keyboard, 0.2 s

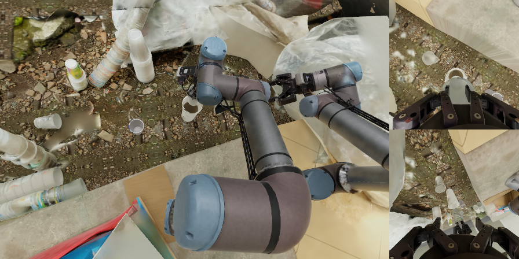R 438 759 402, -80 59 -4, -16 -29 -94, 87. L 147 826 406, 0 100 0, -66 0 -75, 43. Camera 1125, 16 95 28, 99 -16 0

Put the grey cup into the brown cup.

R> x1 L> f41 z41
